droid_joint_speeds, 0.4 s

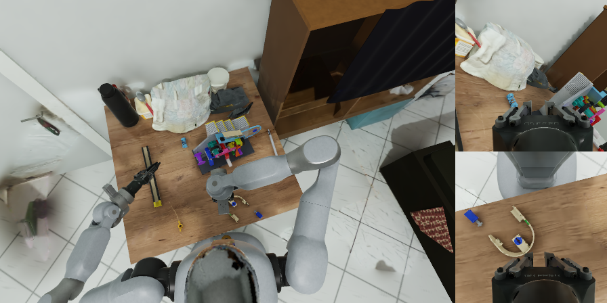R joints 35 73 -82 119 3 -7 -69, 276 -6 118, 0 0 -100, -1 100 0, 19. L joints -66 26 129 -109 -93 12 23, 461 287 173, 76 -59 -25, -33 -70 64, 24. Camera 78 -21 1264, 36 -2 -93, -8 -100 -1

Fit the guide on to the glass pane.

[-0.10, 0.02, -0.12, 0.02, -0.14, -0.08, 0.09, 0.82, 0.00, 0.00, 0.00, 0.00, 0.00, 0.00, 0.00, 0.77]
